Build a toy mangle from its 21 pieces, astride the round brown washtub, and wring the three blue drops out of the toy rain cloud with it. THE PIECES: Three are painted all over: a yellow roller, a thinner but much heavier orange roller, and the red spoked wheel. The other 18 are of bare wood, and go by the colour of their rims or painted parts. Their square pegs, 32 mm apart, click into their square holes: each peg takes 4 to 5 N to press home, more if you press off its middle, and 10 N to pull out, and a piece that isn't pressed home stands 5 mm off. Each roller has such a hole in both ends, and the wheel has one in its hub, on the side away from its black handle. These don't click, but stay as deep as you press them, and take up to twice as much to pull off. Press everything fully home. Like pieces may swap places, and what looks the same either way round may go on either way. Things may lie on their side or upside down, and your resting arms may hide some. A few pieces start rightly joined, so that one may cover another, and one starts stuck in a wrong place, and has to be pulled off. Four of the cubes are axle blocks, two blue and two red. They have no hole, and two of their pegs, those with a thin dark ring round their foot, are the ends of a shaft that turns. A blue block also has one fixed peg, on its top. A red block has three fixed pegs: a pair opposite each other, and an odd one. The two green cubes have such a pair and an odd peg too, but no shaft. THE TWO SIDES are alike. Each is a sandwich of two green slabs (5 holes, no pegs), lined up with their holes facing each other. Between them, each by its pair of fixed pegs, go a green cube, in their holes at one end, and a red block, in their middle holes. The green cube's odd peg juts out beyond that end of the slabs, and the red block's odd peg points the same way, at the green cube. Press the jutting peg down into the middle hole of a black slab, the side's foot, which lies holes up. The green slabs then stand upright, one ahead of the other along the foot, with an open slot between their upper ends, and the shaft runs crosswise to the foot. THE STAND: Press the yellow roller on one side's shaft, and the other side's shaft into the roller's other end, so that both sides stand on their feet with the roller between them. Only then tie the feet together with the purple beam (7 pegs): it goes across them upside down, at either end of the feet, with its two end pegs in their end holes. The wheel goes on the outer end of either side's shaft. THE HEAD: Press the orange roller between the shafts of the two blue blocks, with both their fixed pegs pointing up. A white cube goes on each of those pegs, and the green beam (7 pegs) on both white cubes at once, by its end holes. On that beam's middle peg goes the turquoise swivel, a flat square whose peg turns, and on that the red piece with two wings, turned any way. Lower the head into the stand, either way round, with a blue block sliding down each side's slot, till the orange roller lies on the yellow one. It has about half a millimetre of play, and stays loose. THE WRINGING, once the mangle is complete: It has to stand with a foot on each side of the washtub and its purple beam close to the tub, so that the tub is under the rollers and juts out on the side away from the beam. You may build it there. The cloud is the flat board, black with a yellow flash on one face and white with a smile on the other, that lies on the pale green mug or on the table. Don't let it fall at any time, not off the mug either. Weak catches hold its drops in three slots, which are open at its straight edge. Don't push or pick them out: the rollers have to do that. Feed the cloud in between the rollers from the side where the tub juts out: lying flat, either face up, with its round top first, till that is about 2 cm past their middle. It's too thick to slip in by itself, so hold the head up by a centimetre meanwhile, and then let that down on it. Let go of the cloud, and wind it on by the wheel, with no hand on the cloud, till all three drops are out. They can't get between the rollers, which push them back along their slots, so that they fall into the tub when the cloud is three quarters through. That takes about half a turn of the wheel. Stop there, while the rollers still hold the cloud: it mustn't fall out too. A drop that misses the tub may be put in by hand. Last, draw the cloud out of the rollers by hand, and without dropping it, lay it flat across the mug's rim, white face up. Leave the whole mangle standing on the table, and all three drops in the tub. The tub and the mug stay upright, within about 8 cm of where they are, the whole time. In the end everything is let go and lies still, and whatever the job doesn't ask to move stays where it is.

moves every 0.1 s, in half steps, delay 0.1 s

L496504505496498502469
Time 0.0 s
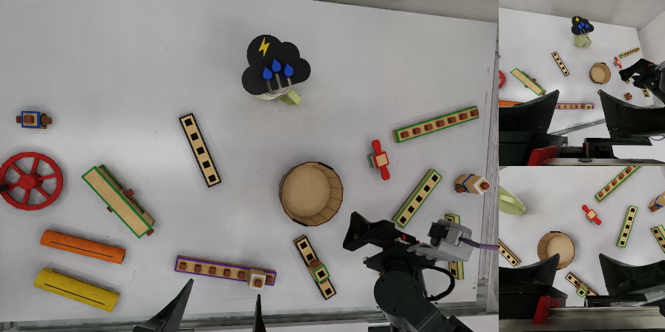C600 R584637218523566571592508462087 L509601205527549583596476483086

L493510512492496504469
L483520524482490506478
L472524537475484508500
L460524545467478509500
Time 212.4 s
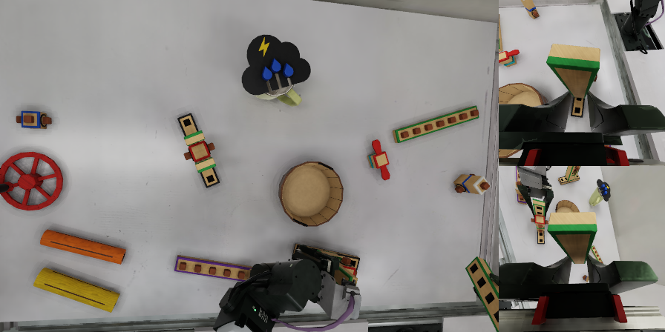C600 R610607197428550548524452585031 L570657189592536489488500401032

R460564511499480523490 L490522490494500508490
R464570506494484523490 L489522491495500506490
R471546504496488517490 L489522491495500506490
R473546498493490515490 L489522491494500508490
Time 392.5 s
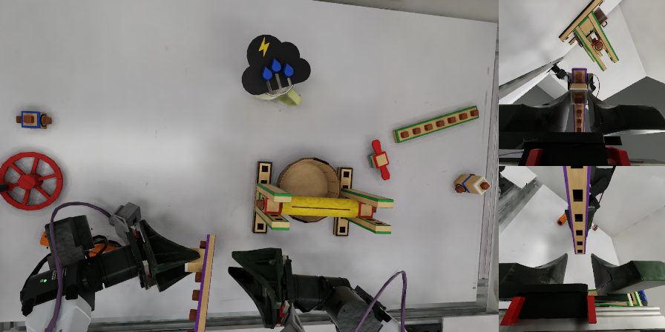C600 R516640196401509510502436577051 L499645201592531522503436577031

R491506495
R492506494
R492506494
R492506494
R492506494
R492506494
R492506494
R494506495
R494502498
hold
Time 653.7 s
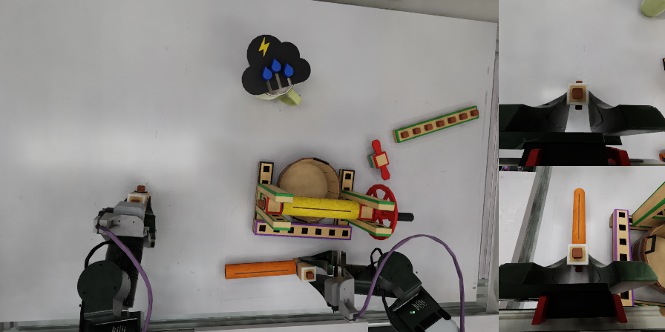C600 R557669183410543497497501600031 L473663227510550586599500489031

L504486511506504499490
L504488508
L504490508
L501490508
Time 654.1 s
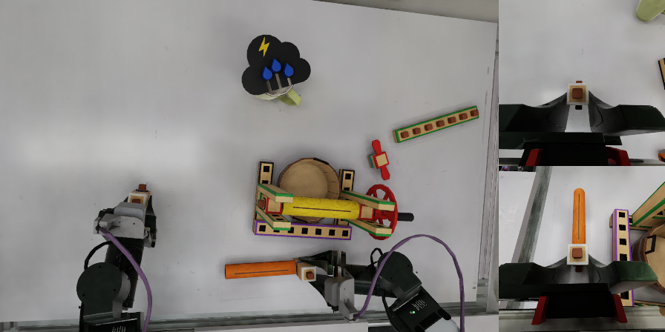C600 R557669183410543497497501600031 L473662228511549587599499487031

L501490508
L499490507
L499492507
L499492507
L499492507
L499492507
L499492507
L499492507
L499492507
L499492507
L499492507
L498494506
L499494504
hold
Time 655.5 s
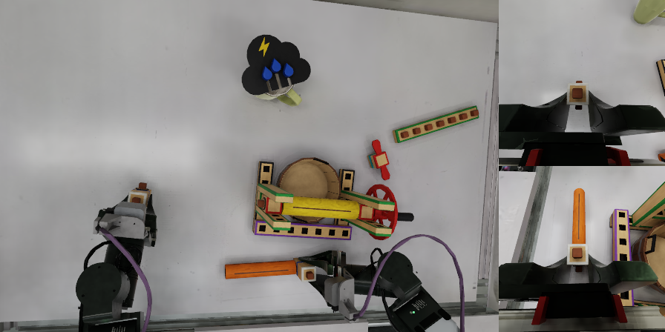C600 R557669183410543497497501600031 L473661228512547587599500486031

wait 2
L514502483499516502490
L528504466499532502490
L539506449499548502490
L547520433494556501490
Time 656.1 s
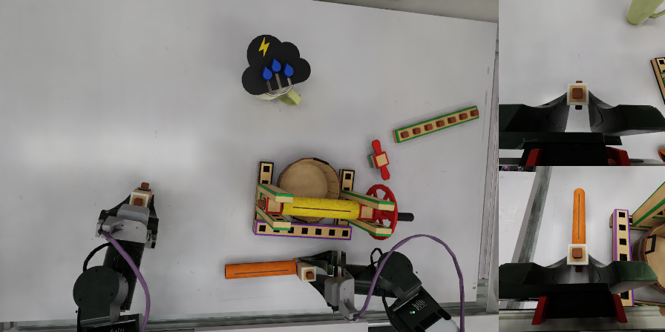C600 R557669183410543497497501600031 L475658228518544588598501479031

L553538417487562500490
L559550409483564499490
L559550406483566499490
L560548402483566499490
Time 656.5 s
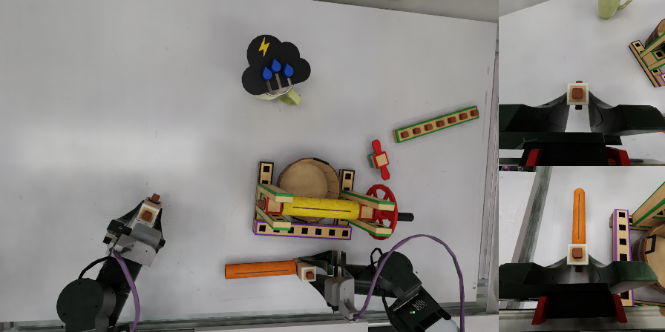C600 R557669183410543497497501600031 L480656222540543581589505454031

L560548399483568499490
L559544396483568496490
L557538402484564495490
L552530408485560493490
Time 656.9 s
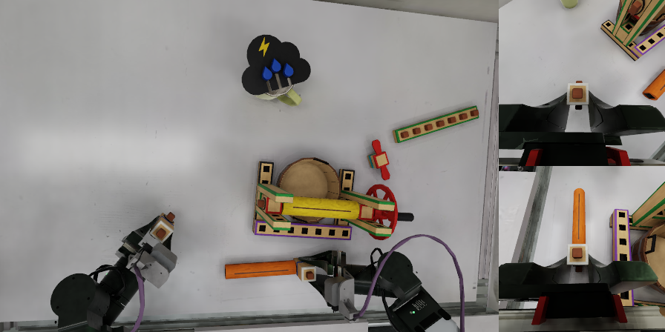C600 R557669183410543497497501600031 L486660212560546565571506430031

L547522417488556493490
L543524419485552493490
L546524416484550492490
L547522414482548490490
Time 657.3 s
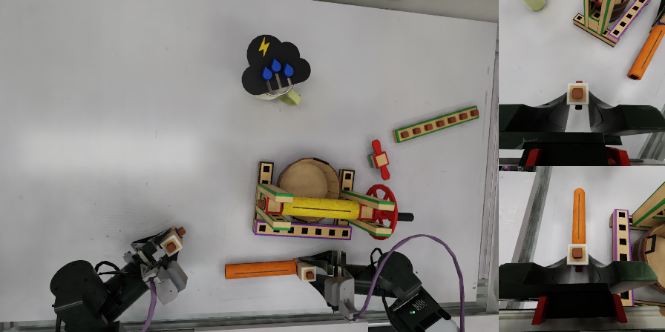C600 R557669183410543497497501600031 L490661206573548549551508415031

L547520412482548490490
L548518410482548488490
L549516406482552488490
L553514401482554488490
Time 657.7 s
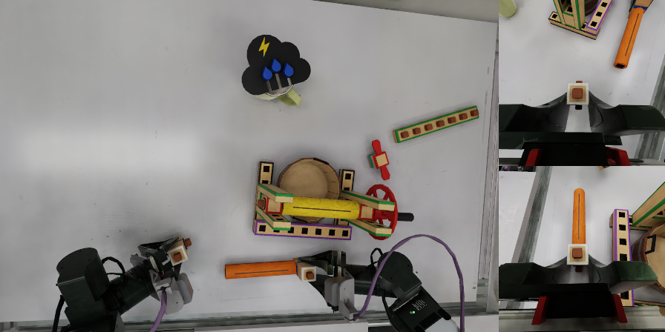C600 R557669183410543497497501600031 L493664199580550532533508406031

L556510401482550488490
L553506407482542488490
L550504414479534488490
L538502428479524488490
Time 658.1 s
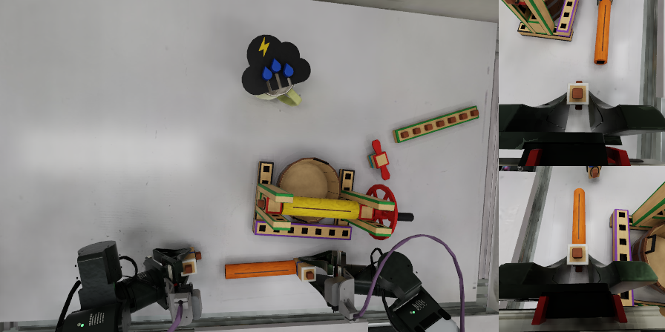C600 R557669183410543497497501600031 L499666192585551513509510401031

L534502440476514488490
L529500446476506488490
L530502447476502488490
L530504447476500488490
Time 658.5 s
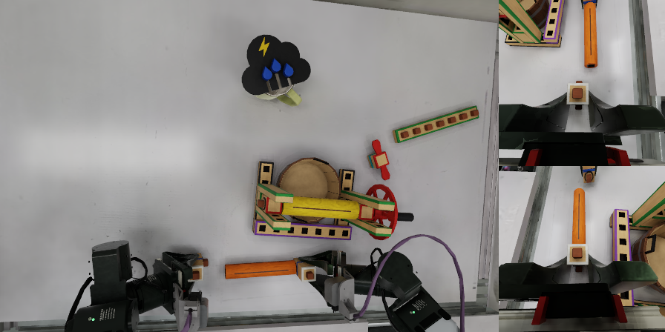C600 R557669183410543497497501600031 L502667189586551506500511401031

L532504446475498490490
L530504447473496488490
L526504452473496488490
L522506454472496490490
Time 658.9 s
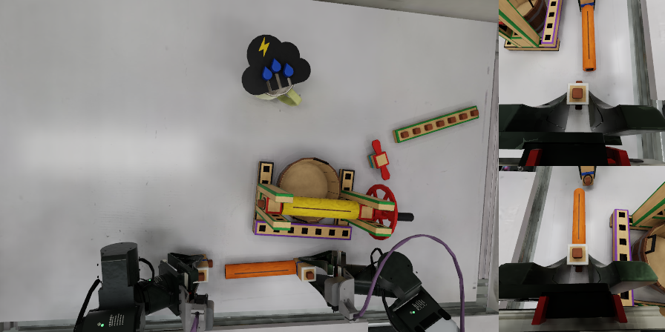C600 R557669183410543497497501600031 L504667188586551506499512401031

L518506453472496490490
L516504451472498490490
L513504449472498490490
L513504449472498490490
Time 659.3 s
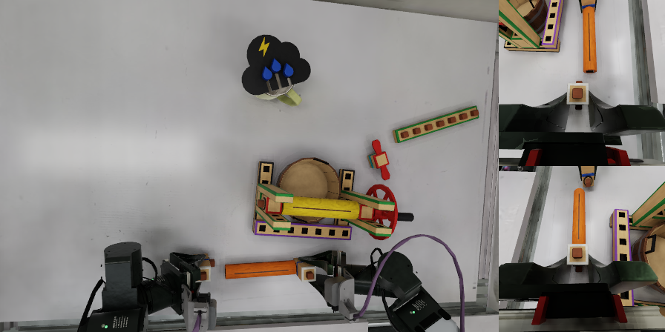C600 R557669183410543497497501600031 L505667188586551506500511401031

L513504449472498490490
L513504449472498490490
L513504449472498490490
L513504449472498490490
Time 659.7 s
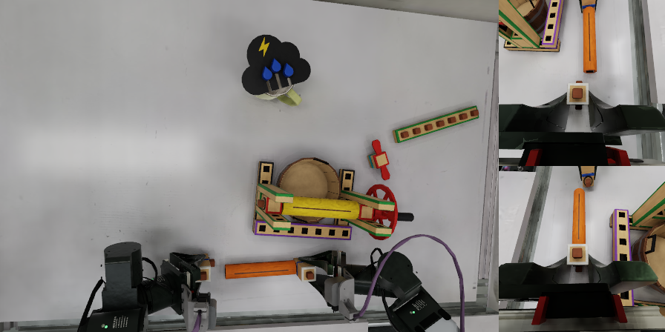C600 R557669183410543497497501600031 L505667188586551506500511401031

L515504447472500490490
L513504449473500488490
L513504449473500488490
L513504449475500490490
L516504449475500490490
L516504449475500490490
L515506447472500490490
L500500500500500500490
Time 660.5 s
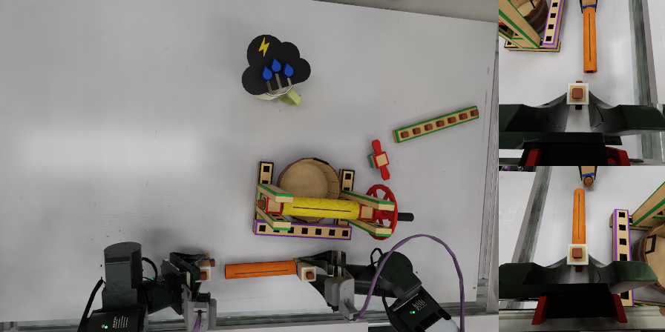C600 R557669183410543497497501600031 L505667189586551506500511401031

hold
hold
L503502484493502499490
L503506477487500500490
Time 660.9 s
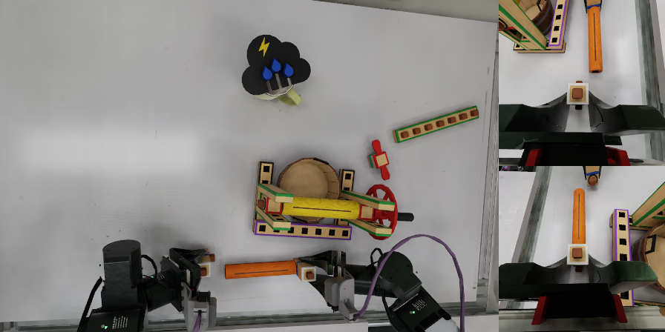C600 R557669183410543497497501600031 L505666191586551509500517401031

L502504481490500500490
L502502491496500499490
L501500498498500499490
L501502496
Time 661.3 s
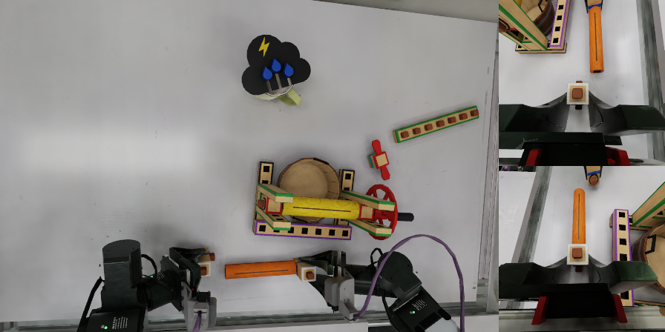C600 R557669183410543497497501600031 L505666192586551510500519402031

L500502490494500501490
L501504486492500501490
L501506483490500500490
L501506483490500500490
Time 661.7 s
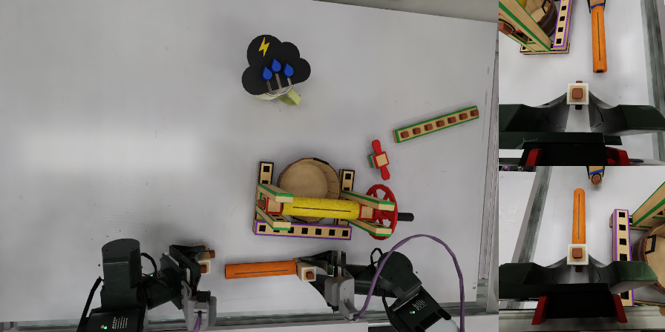C600 R557669183410543497497501600031 L505666194586550511500521402031

L501506483490500500490
L501506483490500500490
L501506480488500498490
L501506480487500500490
L501506480487500500490
L501506480487500500490
L502506478487500500490
L502508478487500500490
L501508477487500500490
L501508477487500500490
L502508478487500500490
L502508478487500500490
L502508478487500500490
L501508477487498500490
L501508477487498500490
L502508478487500500490
L502508478487500500490
L501508477487500500490
L501508477487500500490
L502508478487500500490
L502508478487500500490
L501508480487498500490
L502508478487498500490
L502508478487500500490
L501508477487500500490
L501508477487500500490
L501508477487500500490
L499508476486498499490
L497510475484498497490
L497510469480498496490
L498510462475498495490
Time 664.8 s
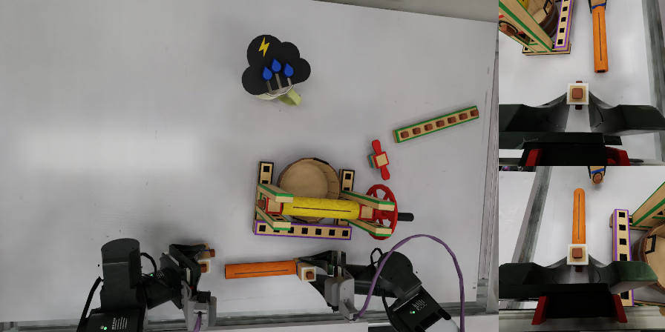C600 R557669183410543497497501600031 L505665194586550511500522403031

L500510456471498494490
L502510453471498492490
L502508453471498492490
L504506451469498490490
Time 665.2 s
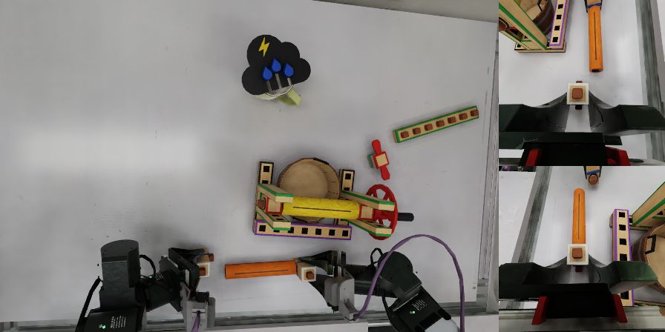C600 R557669183410543497497501600031 L505666191586551509500517401031

L509506448470498489490
L513504449470500489490
L515502453473500488490
L520504454473500488490
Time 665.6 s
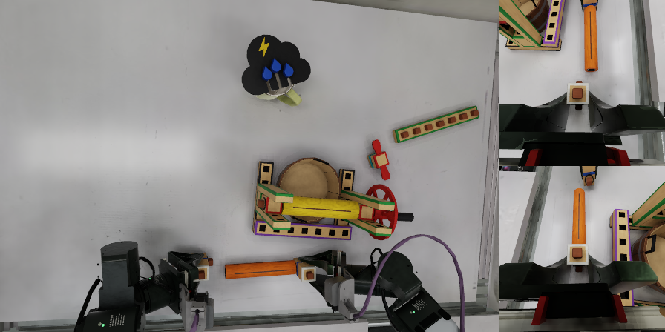C600 R557669183410543497497501600031 L504667189586551506500511401031

L525504456475498487490
L527504458476498488490
L526504459476498488490
L524502465480498489490
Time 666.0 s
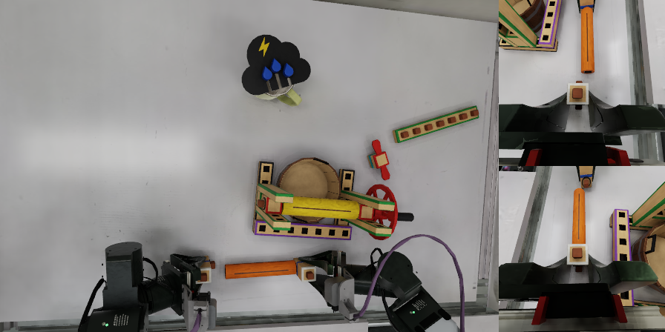C600 R557669183410543497497501600031 L506668187586551504500508400031

L520500470483498489490
L518500468483498489490
L515500469482498490490
L513500469482498490490
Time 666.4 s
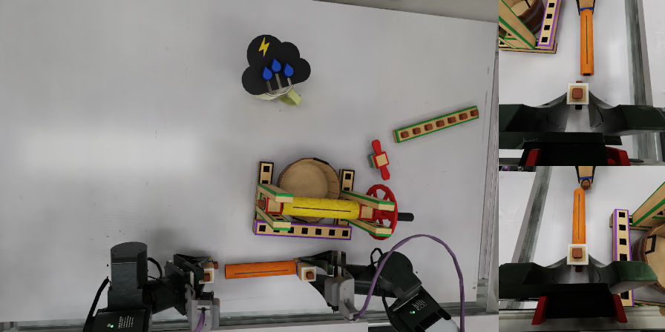C600 R557669183410543497497501600031 L507668187586551504501507400031

L512500466482498490490
L511500468482498490490
L511500468483498489490
L511502468483498489490
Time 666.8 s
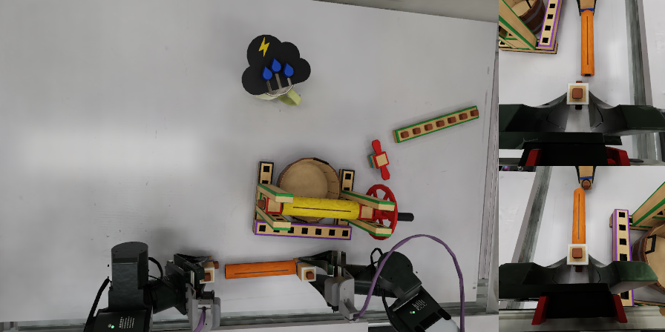C600 R557669183410543497497501600031 L507668187586551504501507400031

L512502466483500489490
L511502465482500490490
L511502465482500490490
L511502465482500490490
L512502466482500490490
L511502465482500490490
L511502465482500490490
L511502465482500490490
L511502465482500490490
L511502465482500490490
L511502465482500490490
L512502463482500490490
L511502465482500490490
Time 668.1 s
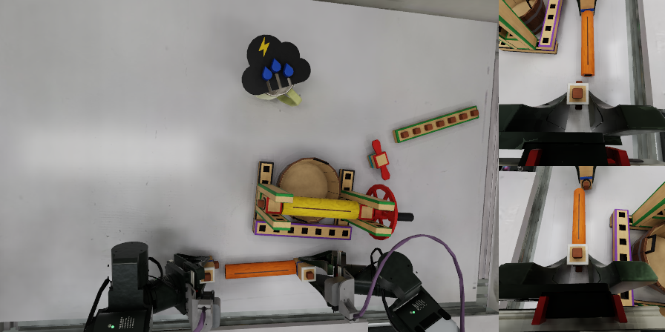C600 R557669183410543497497501600031 L507668187586550504501507400031

L510502469484500492490
L509500474485500493490
L509502474485500493490
L507502475487498494490
L507502475487498494490
L507502475487498494490
